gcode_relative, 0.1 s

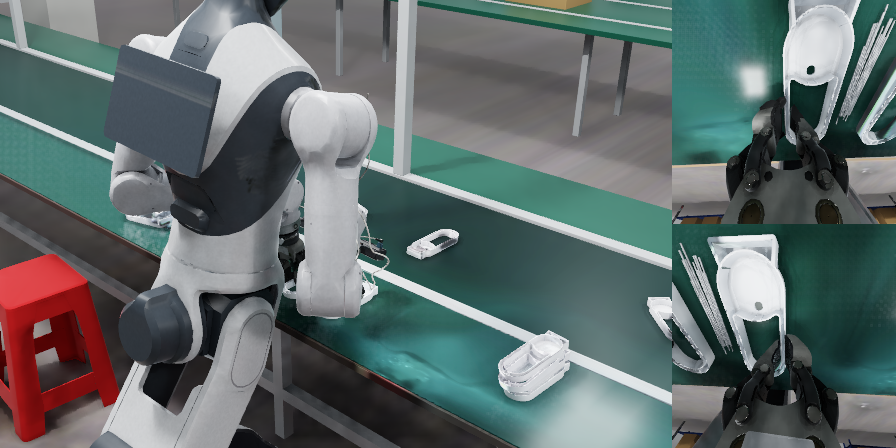R 224 -80 14, 19 4 -98, 0 -100 -4, 6. L 228 96 16, 18 -3 -98, 0 -100 3, 6. Camera -993 -1175 1011, 66 61 -43, 68 -73 0

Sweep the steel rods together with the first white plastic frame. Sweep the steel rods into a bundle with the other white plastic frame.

T1 G91 G1 X1.4 Y0.2 Z2.8 A0.0 B0.2 C0.8 S0.0
T2 G91 G1 X-2.9 Y-0.9 Z3.4 A0.0 B0.3 C-0.1 S0.0
